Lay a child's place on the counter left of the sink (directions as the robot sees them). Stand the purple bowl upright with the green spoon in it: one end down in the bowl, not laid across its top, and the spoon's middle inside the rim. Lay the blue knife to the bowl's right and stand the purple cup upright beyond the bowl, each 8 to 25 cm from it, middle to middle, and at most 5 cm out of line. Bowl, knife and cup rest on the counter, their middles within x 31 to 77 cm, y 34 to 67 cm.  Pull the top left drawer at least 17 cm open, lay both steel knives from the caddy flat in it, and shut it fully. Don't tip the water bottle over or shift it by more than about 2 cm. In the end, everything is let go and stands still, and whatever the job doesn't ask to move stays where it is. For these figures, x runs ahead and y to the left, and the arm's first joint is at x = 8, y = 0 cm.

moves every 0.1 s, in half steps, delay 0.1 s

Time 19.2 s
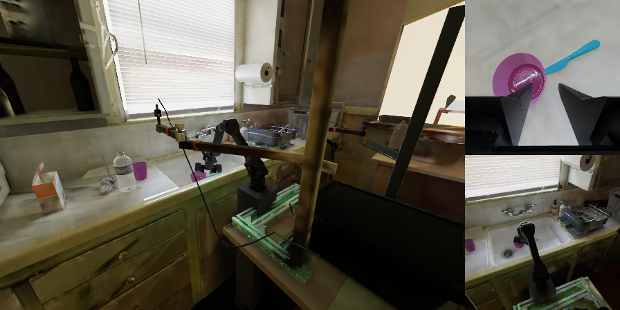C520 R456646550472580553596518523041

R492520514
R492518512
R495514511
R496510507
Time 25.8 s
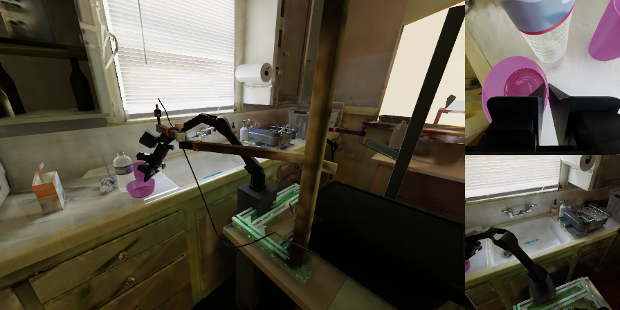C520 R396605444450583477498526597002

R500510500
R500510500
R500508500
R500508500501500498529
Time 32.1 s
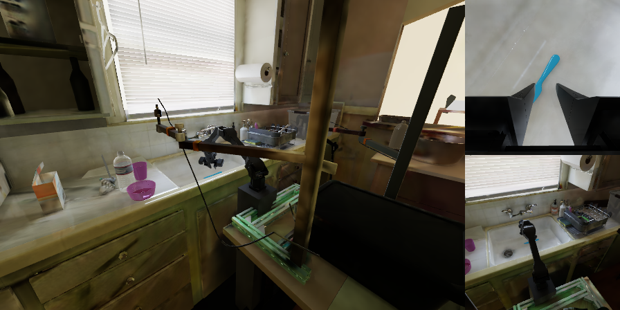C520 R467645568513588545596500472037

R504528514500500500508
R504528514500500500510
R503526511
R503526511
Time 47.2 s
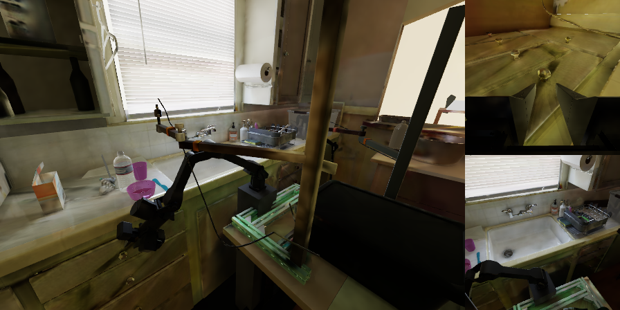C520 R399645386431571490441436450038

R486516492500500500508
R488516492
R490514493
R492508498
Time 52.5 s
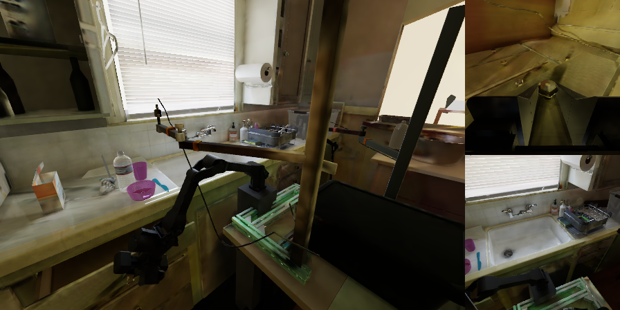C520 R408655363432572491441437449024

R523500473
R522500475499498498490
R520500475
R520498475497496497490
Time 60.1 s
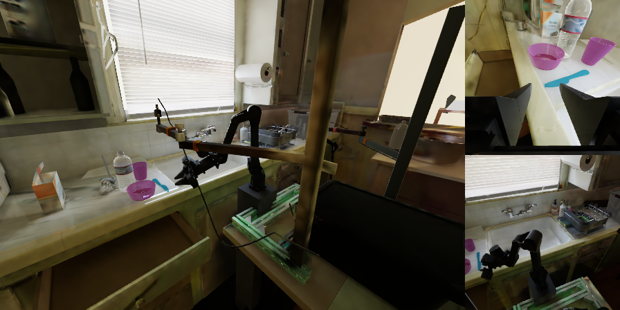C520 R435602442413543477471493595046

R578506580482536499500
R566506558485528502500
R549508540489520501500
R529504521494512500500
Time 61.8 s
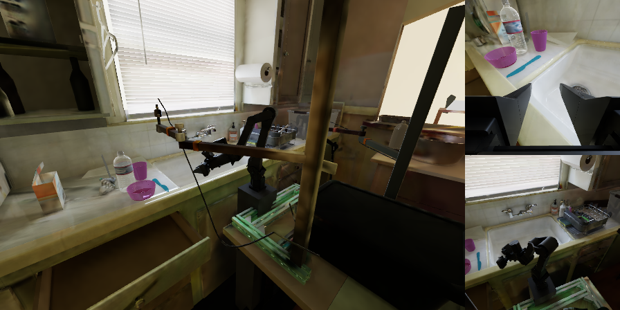C520 R451600471409539509514511598046

R512468656487556509500
R529464676486562511500
R552462689486568512500
R579460697485572516500
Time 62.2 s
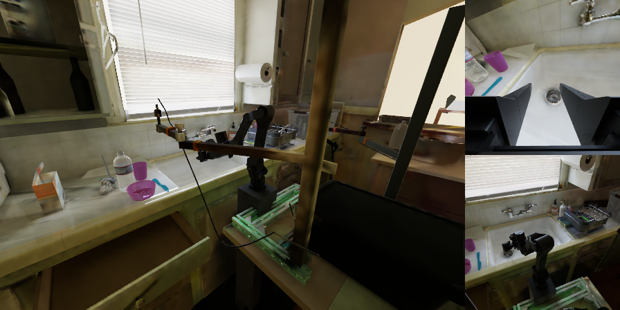C520 R454594503416537541550521584046

R608456702486576519500
R639458698489576522500
R669458687491576522500
R695456670494578525500
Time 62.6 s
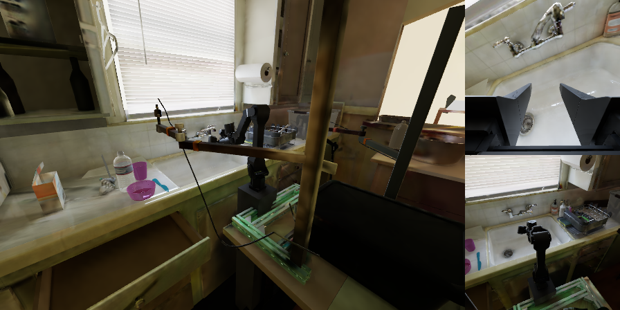C520 R478586543444532576582536545046

R717454647496578526500
R731456620501576525500
R740460591503570524500
R738462561505566525500
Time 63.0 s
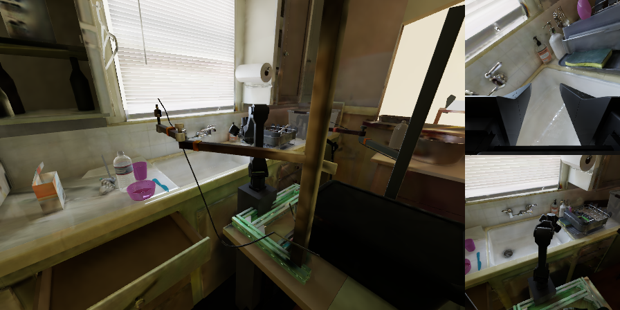C520 R522578571486527595586551498046

R733464537508564523500
R713468514509558519500
R695472498508550515500
R667476486509542513500
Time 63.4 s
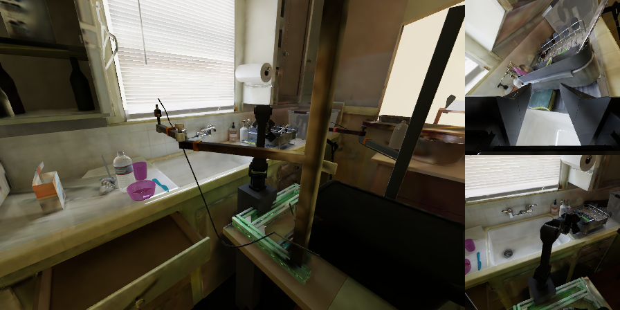C520 R567572578524523594569564467046

R634480480509534511500
R596488481506524508500
R556492488503514503500
R522498496502506501500
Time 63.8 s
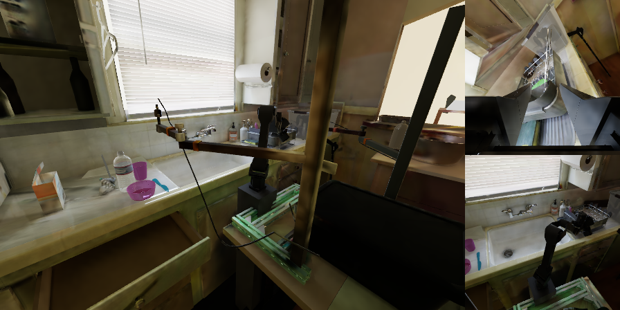C520 R592569574542521588556570456046

hold
hold
hold
hold
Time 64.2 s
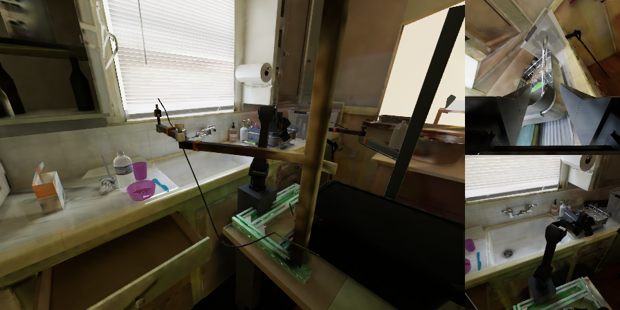C520 R593568574544520588556570456046

R505502510500500500494
R508502521500500500494
R510500528
R510500528
R508500521
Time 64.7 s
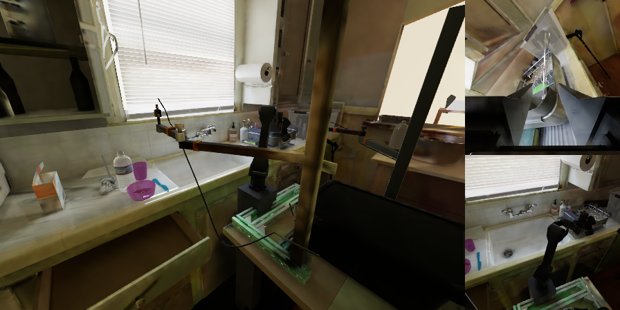C520 R595569578544520588556570456041

R508502521
R512504522
R513504525
R515504525
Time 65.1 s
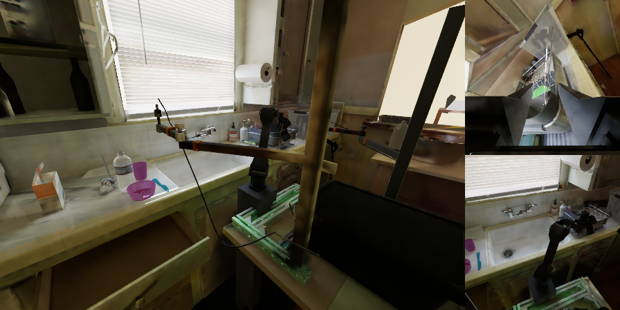C520 R597570583544520588556570456041

R509504519
R507500512
R506498508
R503498505500500500460
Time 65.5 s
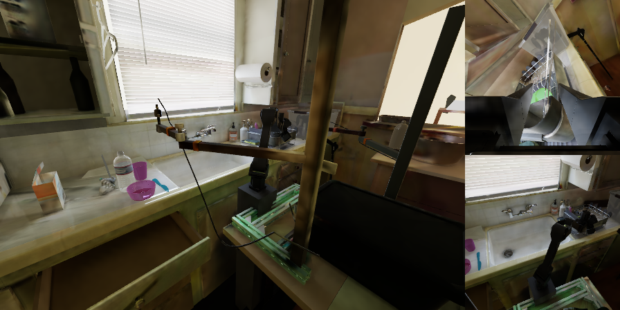C520 R599571586544521588556570456041

R502498501500500500460
R499500502500500500476
hold
hold
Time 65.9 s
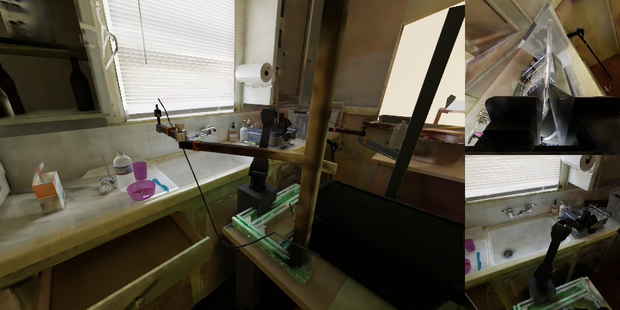C520 R599571586544521587556570455004

hold
R505488497
R508478494
R511470491
R511466491
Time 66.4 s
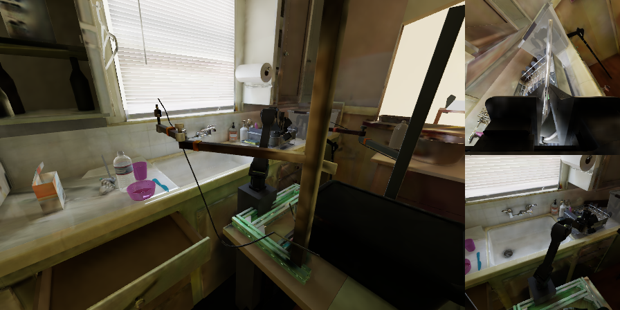C520 R600569586544522587555570455004

R511468493
R511468493
R511470491
R506476493
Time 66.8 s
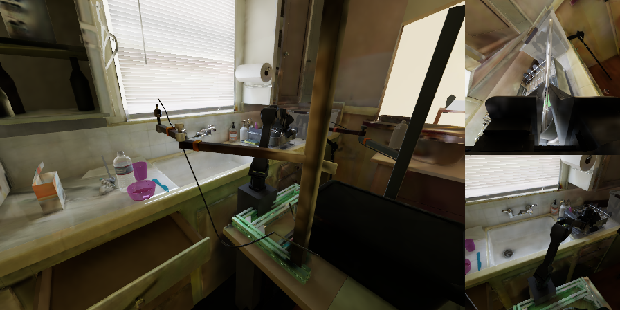C520 R602564585544522587555570455004

R506476493
R508474494
R511470493
R511466491
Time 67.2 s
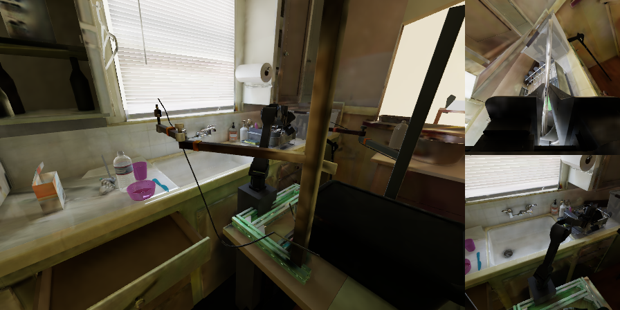C520 R603559584544522587555570455004

R511468491
R511470491
R511470491
R508478494
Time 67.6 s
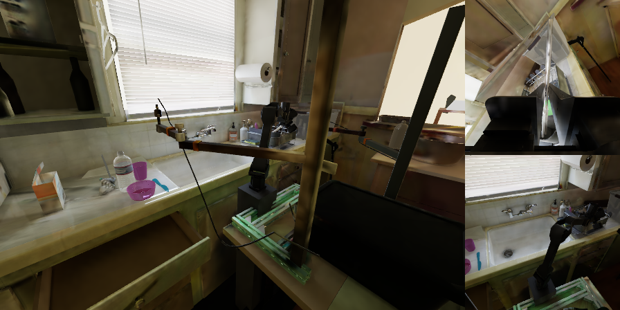C520 R606554582544522587555570455004

R508474494
R508472494
R509468492
R511468491
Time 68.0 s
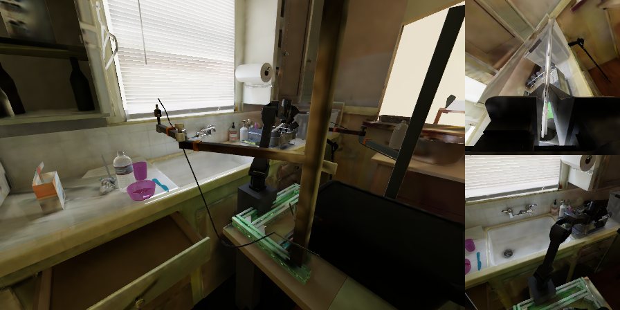C520 R607549581544522587555570455004

R509468490
R509468490
R509466492
R508476494
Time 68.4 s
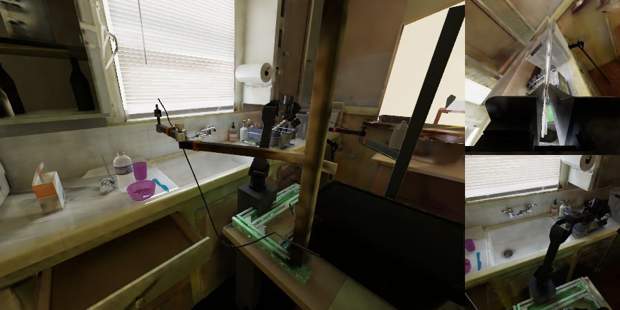C520 R609544580544521587555570455004

R503486497
hold
R500496500
hold
R492494500499498496497
R474482496498494487497
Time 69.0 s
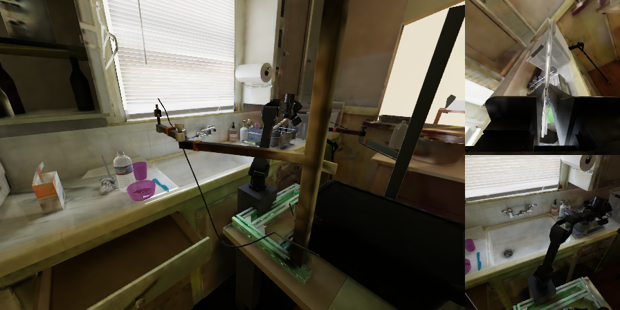C520 R610542579544521587555570455004

R446466492497486476497
R418452488498480466497
R399444480498476458497
R385440472497474449497
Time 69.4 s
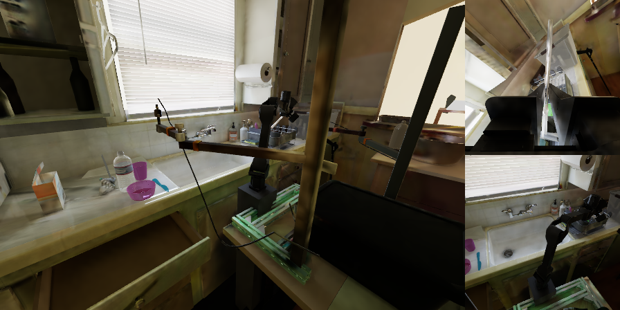C520 R598535578537516592572558461004

R376438463498472443497
R374440454501472440497
R376448446505474441497
R384454442507476442497
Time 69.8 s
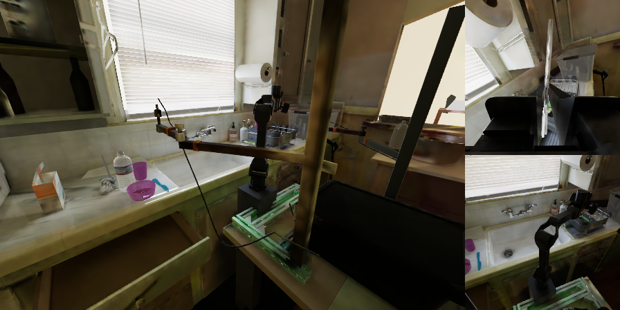C520 R573522571521505598594525478004

R395462439508480446497
R409470441509482450497
R428478449508486459497
R449486462507490471497
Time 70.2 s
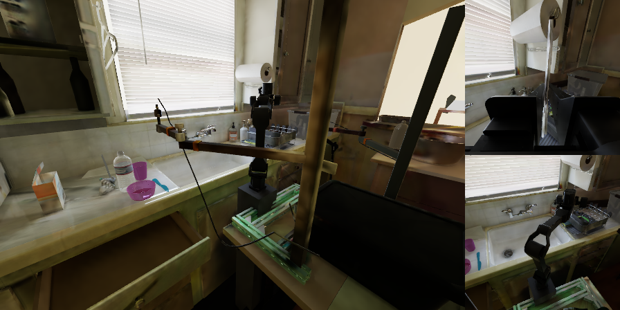C520 R553514560506495600599490494004

R470492476505494483497
R488498490502498492497
R497500497
hold
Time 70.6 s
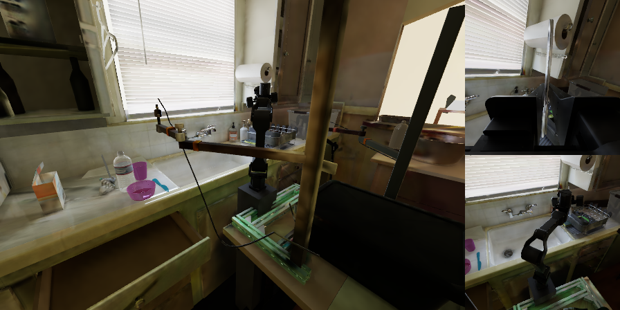C520 R548513555501491600598479497004

hold
hold
R496500501
R481506507499496496497
R461516513497490491497
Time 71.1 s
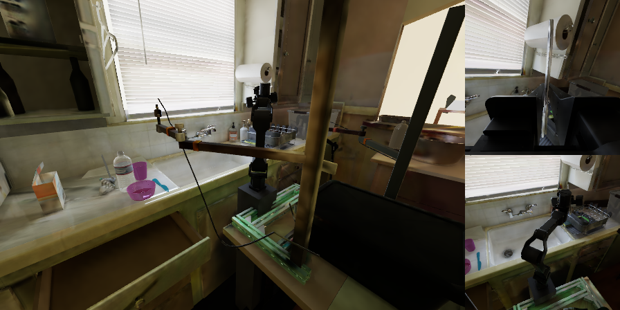C520 R547513556500491600598478498004

R440524518494484484497
R418536521492478479497
R397542521492474472497
R376548517493470469497
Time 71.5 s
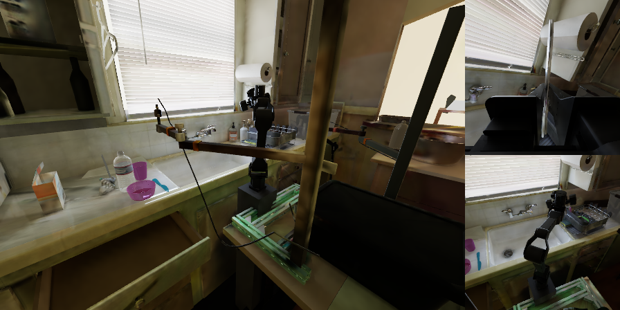C520 R533518559487496599594467511004

R357554509494464465497
R342562498498458460497
R325566483501454456497
R315572463504450453497
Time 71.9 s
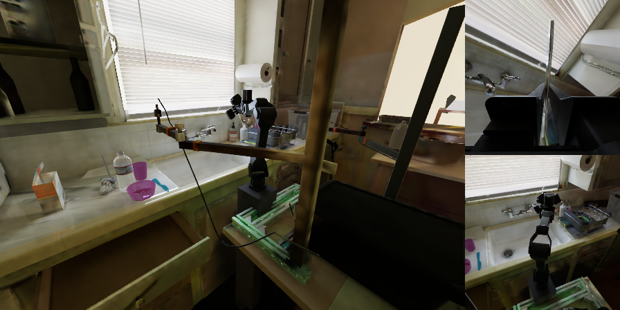C520 R503529560461506592576445536004

R307576442508446452497
R305582418512442452497
R305584393519438451497
R312584368525434453497
